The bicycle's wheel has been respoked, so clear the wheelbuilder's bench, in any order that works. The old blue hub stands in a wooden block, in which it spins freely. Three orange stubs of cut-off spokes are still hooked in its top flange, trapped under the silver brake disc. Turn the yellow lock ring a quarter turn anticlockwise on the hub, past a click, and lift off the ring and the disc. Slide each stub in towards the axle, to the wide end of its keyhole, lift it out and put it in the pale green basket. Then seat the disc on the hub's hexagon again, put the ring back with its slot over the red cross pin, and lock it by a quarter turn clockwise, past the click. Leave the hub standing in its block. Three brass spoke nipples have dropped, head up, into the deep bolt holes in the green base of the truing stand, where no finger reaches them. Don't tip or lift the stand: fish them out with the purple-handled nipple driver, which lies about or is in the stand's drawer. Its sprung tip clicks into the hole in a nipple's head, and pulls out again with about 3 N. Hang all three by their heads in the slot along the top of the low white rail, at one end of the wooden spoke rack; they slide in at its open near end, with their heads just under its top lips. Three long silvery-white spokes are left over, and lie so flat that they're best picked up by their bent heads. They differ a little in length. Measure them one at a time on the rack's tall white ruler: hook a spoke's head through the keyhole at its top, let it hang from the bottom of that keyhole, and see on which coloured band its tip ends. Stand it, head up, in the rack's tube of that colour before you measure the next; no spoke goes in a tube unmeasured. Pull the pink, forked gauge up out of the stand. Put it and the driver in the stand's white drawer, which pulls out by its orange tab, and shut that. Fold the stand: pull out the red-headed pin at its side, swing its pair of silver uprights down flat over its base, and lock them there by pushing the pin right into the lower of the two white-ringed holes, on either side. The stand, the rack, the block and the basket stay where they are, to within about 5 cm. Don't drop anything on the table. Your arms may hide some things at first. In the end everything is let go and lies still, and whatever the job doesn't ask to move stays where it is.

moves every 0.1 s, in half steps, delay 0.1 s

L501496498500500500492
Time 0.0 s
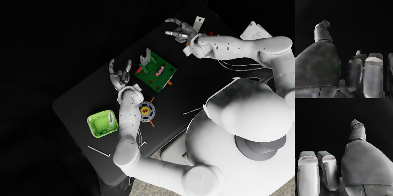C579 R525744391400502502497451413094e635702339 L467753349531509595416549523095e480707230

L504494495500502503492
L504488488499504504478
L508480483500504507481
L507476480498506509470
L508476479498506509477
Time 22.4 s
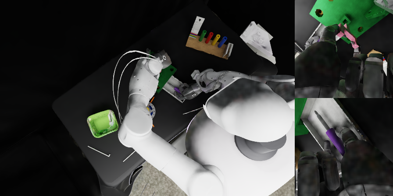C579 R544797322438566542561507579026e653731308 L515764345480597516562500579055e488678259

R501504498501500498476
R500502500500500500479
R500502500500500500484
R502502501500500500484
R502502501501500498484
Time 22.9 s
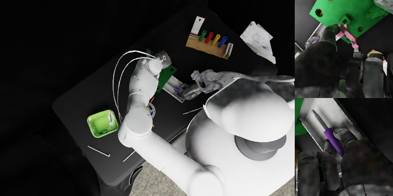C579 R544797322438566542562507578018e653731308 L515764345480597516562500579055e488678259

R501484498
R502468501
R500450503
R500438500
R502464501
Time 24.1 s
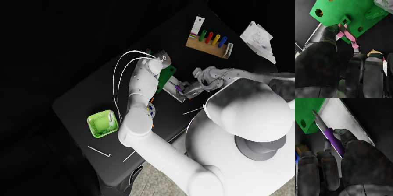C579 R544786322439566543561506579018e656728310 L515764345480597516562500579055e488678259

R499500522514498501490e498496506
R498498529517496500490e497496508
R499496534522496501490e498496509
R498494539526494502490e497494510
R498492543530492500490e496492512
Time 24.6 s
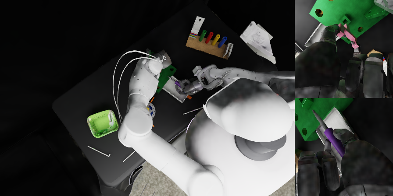C579 R544786329436558551559493581018e656727312 L515764345480597516562500579055e488678259

R497490548533492500490e498492513
R496488549534490501490e498492513
R496484552536488502490e498490513
R496480552539486502490e498488516
R496478549543486500490e498488516
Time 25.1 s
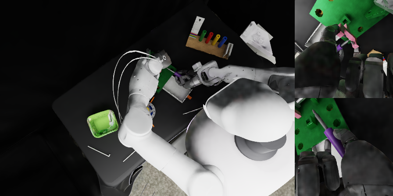C579 R542782344430536561550463579018e655724316 L515764345480597516562500579055e488678259

R496476549543484500490e498488516
R496474549542482497490e497486518
R495474546544480495490e497486518
R495472546545478496490e498486516
R496472542545478494490e498484516
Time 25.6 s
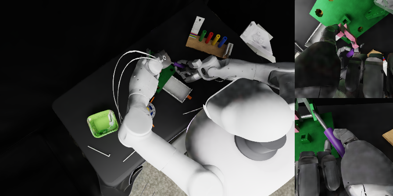C579 R541776355420514559537434566018e655721320 L515764345480597516562500579055e488678259

R498474539544478491490e498484516
R500476537543476490490e498484516
R501478536542476487490e498484516
R502478534542478487490e498484516
R503482532541478486490e499484514
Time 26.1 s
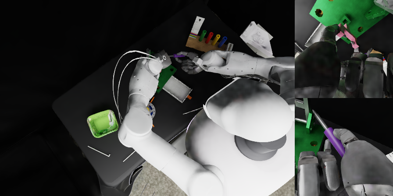C579 R541770366409501542516409538018e654717324 L515764345480597516562500579055e488678259

R505484534540478483490e499484514
R508486533539478482490e500484513
R509488532537480480490e500484513
R512490531536482479490e500484513
R513492532534482481490e502484511
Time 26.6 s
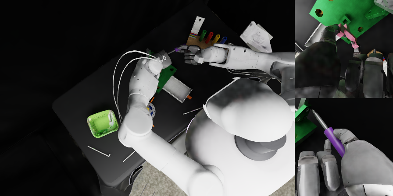C579 R543767374403505523495400503018e654712327 L515764345480597516562500579055e488678259

R516492532532484481490e501486508
R516492532530486480490e501486508
R516494532528488479490e501486508
R517494530526490482490e500488507
R516494529523492482490e501488506
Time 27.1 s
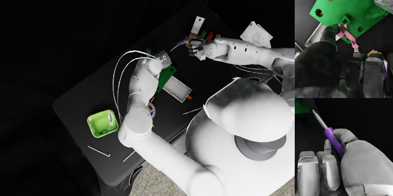C579 R547765383403519513478407472018e654709330 L515764345480597516562500579055e488678259

R514494525519494484490e501490506
R515494524517494488490e502492504
R514494521514496488490e502492504
R510496517512496491490e500494503
R506496512509498494490e500496503
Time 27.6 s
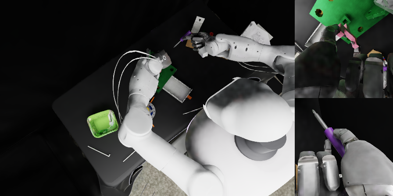C579 R551764389405530511468416456018e654706331 L515764345480597516562500579055e488678259

R504498505505500496490e499498502
R502498504e500500500
hold
hold
hold
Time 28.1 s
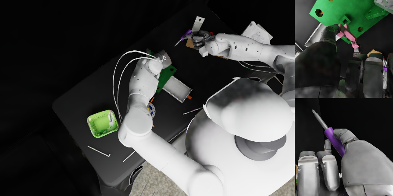C579 R552763390406531512467418453018e654706331 L515764345480597516562500579055e488679259

hold
L506502499501500498490e498504499
L527512498502498491490e498518496
L555524494503494480490e498536493
L579530492504492471490e498554489
L596532489505488464490e500568483
L604530485505484456490e502580474
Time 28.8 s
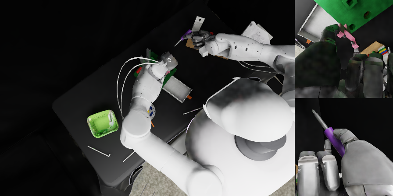C579 R552763390406532512467418453018e654706331 L529769345496598519556487582055e487688256

L606522485504478451490e506588465
L599514484504472448490e511592456
L585506484502466447490e515594446
L565500484500460447490e521594436
L540500483498454449490e527590428
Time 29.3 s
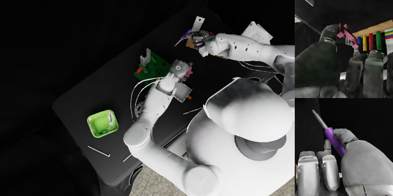C579 R552763390406532512467418453018e654706331 L556771341539587530515462591055e491713243

L516504482494452451490e532582421
L492508477491450456490e535572416
L473516472487448460490e537562410
L458524466485448464490e539550412
L448530459486450469490e538540413
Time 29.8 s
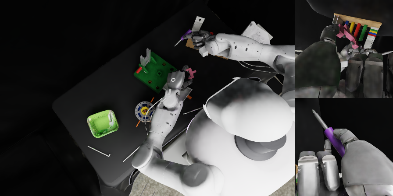C579 R552763390406532512467418453018e654706331 L554772336552572546461473588055e499731224

L443536452485454474490e536528419
L444538451484460478490e532520427
L450536453486466482490e530512437
L460530457490472487490e524506448
L469524464490480493490e516504462
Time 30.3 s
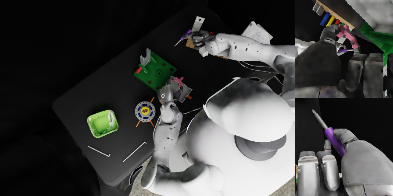C579 R552763390406532512467418453018e654706331 L539781325547568556426495567055e508738205

L484514478494488495490e508500479
L496506492e503500492
hold
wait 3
L499522502e506504505
L497562500e520512513
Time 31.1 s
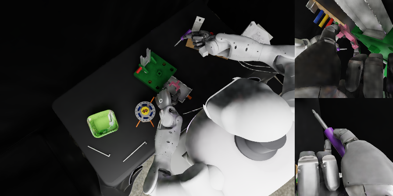C579 R552763390406532512467418453018e654706331 L536784321545568557421500562055e510738200

L501566498e525514514
L504530498e512506507
L502504501
hold
hold
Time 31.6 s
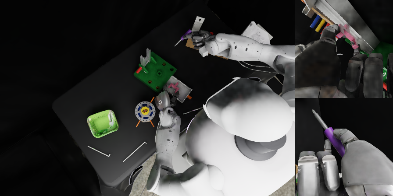C579 R552763390406532512467418453018e654706331 L536794321545568557421500561055e513740202

hold
L500500500500500500514
L500500500500500500510
L500500500500500500508
hold
hold
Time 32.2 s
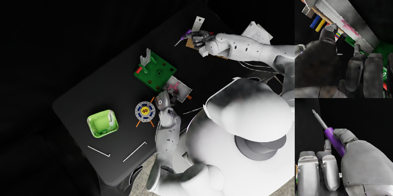C579 R552763390406532512467418453018e654706331 L536794321545568558421500561060e513740202

hold
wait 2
L500470500
L500440500
L498444499
L498454499
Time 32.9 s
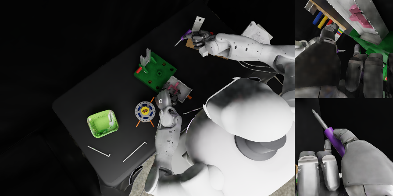C579 R552763390406532512467418453018e654706331 L536784321545568558421500562060e511739200

L498476499
L498496499
hold
hold
L499492504
L500484510
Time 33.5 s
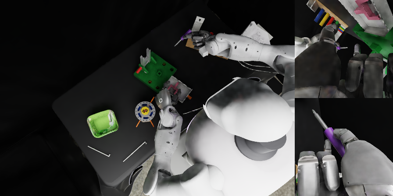C579 R552763390406532512467418453018e654706331 L536781321545568557421500562060e510738200

L498462523500500500488
L498444533500500500488
L497432540502500501484e511510526
L499428544502500501489e517512530
L501436538501500498488
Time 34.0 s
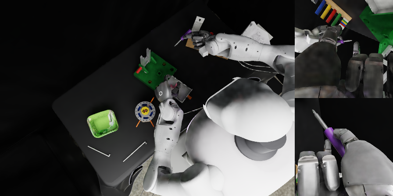C579 R552763390406532512467418453018e654706331 L535766330545569557421500562038e510739205

L498444533500500500492
L498470519
L501492506e514508501
Le515508496
hold
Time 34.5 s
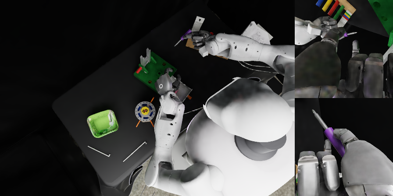C579 R552763390406532512467418453018e654706331 L535758334544569558421499561030e511740210

hold
hold
L493508502499504502500e492496504
L471530508494512508500e468484513
L436554512488520516500e441468526
L392562511484524521500e422450531
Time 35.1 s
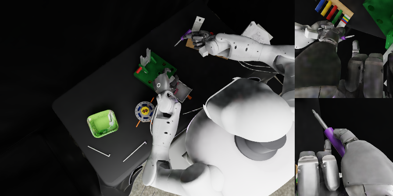C579 R552763390406532512467418453018e654706331 L528766336545574550427498569030e504735212

L346550505482520521500e412434531
L306526495481512518500e414422525
L289496484485504514500e424418518
L302468477491498508500e438422509
L339456474496496505500e456438502
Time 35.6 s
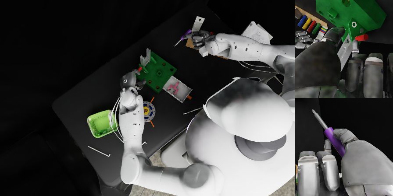C579 R552763390406532512467418453018e654706331 L479771333538586533434500576030e486719218

L400466483e476462499
L465486494e492486501
hold
hold
hold
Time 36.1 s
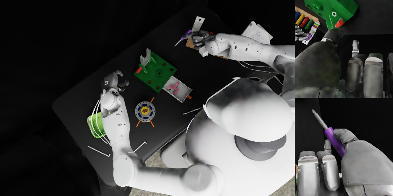C579 R552763390406532512467418453018e654706331 L467766331537587534434500575030e481712218

hold
R494502495502496497490e496498502
R479508484512488491490e487498508
R460512470521478486490e476496512
R445512456532468481490e465494516
R437512448541460478490e457488520
R432510441548452476490e450482523
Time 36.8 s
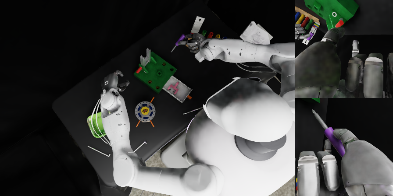C579 R543767382410543500469435431018e648705334 L467766331537587533434500575030e481712218

R433506440552448477490e448478523
R440504440554448478490e448474523
R449502444553450480490e450470520
R459502452549452482490e454470518
R472502461542458484490e463472512
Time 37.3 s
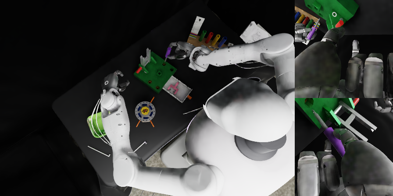C579 R528769367426566487501482402018e635698340 L467766331537587533434500575030e481712218

R482500471533468490490e473478510
R491500486519482494490e484486505
R495498496507494498490e493494502
hold
hold
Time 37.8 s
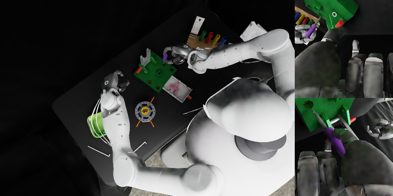C579 R524770362434574487520501402018e630694342 L467766331537587533434500575030e481712218

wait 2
R501504498
R501506498
R501506498
R502506501
R502508501
R501508498
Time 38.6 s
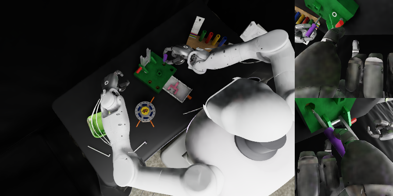C579 R525771362434574487520501402018e629695342 L467766331537587533434500575030e481712218

R501506498
hold
R500504500
R502506501
R500508500
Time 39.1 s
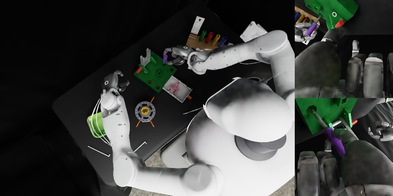C579 R525773361434574487520501402018e629696341 L467766331537587533434500575030e481712218

R500508500
R500506500
R500506500
R500506500
R500508500
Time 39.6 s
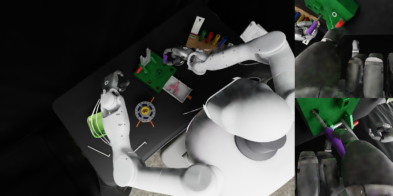C579 R525775361434574487520501402018e629697341 L467766331537587533434500575030e481712218

R500508500
R500506500
R502506501
R502506501e506512495
R500504500e506512495
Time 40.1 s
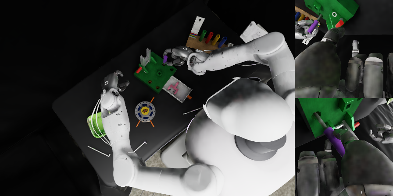C579 R525776362434574487520502402018e628698341 L467766331537587533434500575030e481712218

R503508500
R500508500
R498508499
R501506498
R501506498
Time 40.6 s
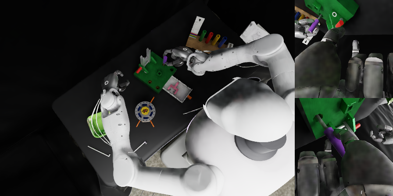C579 R525778361434574487520501402018e628700340 L467766331537587533434500575030e481712218

R500508500
R500508500
R500508500
R500506500
hold
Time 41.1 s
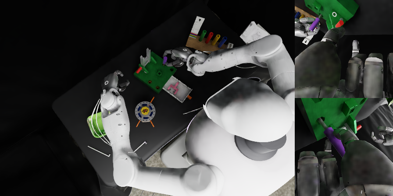C579 R525780362434574487520502402018e628701339 L467766331537587533434500575030e481712218

hold
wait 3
R500494500
R500488500
R500470500
R500456500
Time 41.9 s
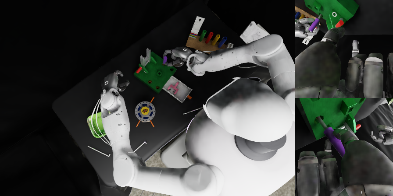C579 R525778361434574487520501402018e629700340 L467766331537587533434500575030e481712218

R502436504
R502420504
R520422510
R538430513
R526462509
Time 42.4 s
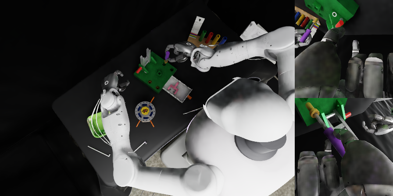C579 R528760361434574487520501402018e636690342 L467766331537587533434500575030e481712218

R506490505
hold
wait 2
R498500499497500500490e501502498
R496500492e501508498
R493504482495498504490e504516495
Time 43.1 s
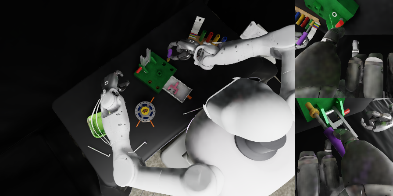C579 R529757362434574487520500402018e640689342 L467766331537587533434500575030e481712218

R489506474492496507490e506526492
R487506470491496508490e507532490
R486504465490496510490e510538487
R488504463487498510490e513544482
R492506464486500512490e517550478
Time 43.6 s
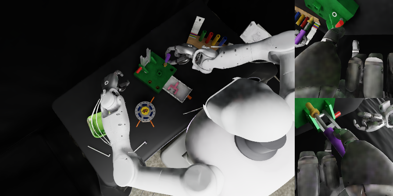C579 R526758355429567479523495403018e642696339 L467766331537587533434500575030e481712218

R495506466488500513490e520552473
R502504474488502513490e525554466
R510504480488504513490e530554463
R518508489488506513490e532552457
R528510499489508512490e537548450
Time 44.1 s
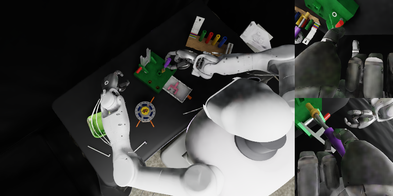C579 R526758348420554475522487403018e649710331 L467766331537587533434500575030e481712218

R540514507490512510490e542544447
R552518514492514507490e546540442
R564522521495514504490e548534439
R575526526496516502490e551526436
R587530530497518500490e552518434
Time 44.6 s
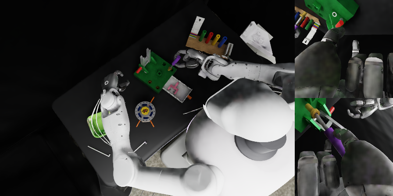C579 R540761353413546482511483402018e660720316 L467766331537587533434500575030e481712218

R597532530500518497490e552510434
R607534530502518491490e552502434
R614534528503516490490e551494436
R618532523504516488490e548486439
R622528521505514484490e547480440
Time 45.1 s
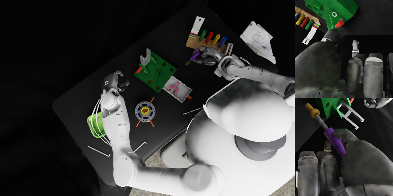C579 R571769363415552500491486401018e675721297 L467766331537587533434500575030e481712218

R620524517505512484490e544476445
R615520514505512484490e540472450
R610516510504510481490e536470455
R602510507504506481490e532470461
R594508505506504482490e526470465
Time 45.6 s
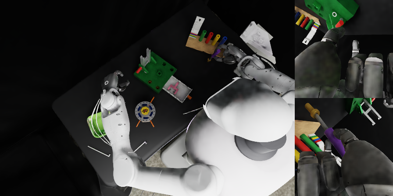C579 R599772367424564511481494402018e684715285 L467766331537587533434500575030e481712218

R582504501505504484490e522472471
R567500500502504487490e520474477
R553500500501502488490e515478484
R537500500502500491490e510484487
R523500500e505492494
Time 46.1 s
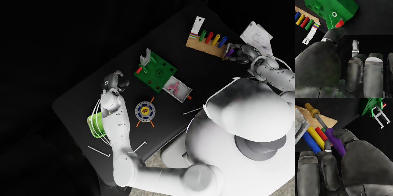C579 R617772368434573516477500403018e690708279 L467766331537587533434500575030e481712218

R508500499e502496497
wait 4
R502500501
R503500502
R505500504
R505502506
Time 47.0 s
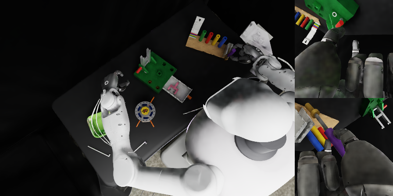C579 R619772369434574516477501403018e690707278 L467766331537587533434500575030e481712218

R506502509
R504500511
R503500512
R505500514
R505500514
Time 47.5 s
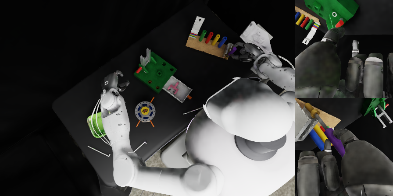C579 R621773371434574516477501403018e690708280 L467766331537587533434500575030e481712218

R504500515
R504498515
R505498514
R506500515
R505500516
